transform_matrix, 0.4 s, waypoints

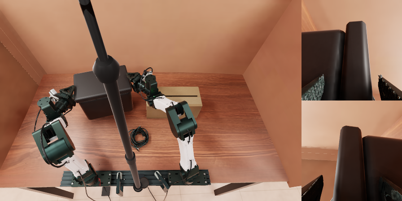R 517 66 238, 66 75 -8, 3 -14 -99, 66. L 424 370 234, 94 -34 -9, 5 -13 99, 65. Camera -166 -41 1002, 56 -2 -83, -1 -100 1
right matrix: 0.753 0.034 0.657 0.517 -0.648 -0.136 0.749 0.066 0.115 -0.990 -0.081 0.238; gripper: 0.066
left matrix: 0.348 0.046 0.936 0.424 0.932 -0.128 -0.340 0.370 0.104 0.991 -0.088 0.234; gripper: 0.065

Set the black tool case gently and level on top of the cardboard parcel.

right matrix: 0.804 0.035 0.594 0.499 -0.585 -0.131 0.800 0.090 0.106 -0.991 -0.084 0.237; gripper: 0.047
left matrix: 0.416 0.040 0.909 0.422 0.905 -0.121 -0.408 0.348 0.093 0.992 -0.087 0.236; gripper: 0.047
